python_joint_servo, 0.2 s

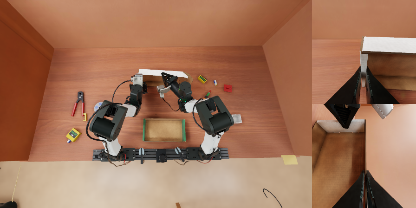R joints 22 115 44 68 -17 -88, 452 -20 143, 78 62 -6, 8 -1 100, 5. L joints -23 111 39 53 -18 -6, 458 125 84, 95 -4 -31, -4 -100 0, 8. Camera 39 25 878, 30 0 -95, -1 -100 0
right.servo_j([0.382, 2.004, 0.771, 1.180, -0.296, -1.534])
right.gripper.move(0.005)
left.servo_j([-0.394, 1.939, 0.687, 0.925, -0.314, -0.103])
left.gripper.move(0.008)

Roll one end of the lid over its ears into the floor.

right.servo_j([0.381, 1.991, 0.772, 1.178, -0.251, -1.545])
right.gripper.move(0.017)
left.servo_j([-0.385, 1.950, 0.695, 0.906, -0.342, -0.129])
left.gripper.move(0.000)
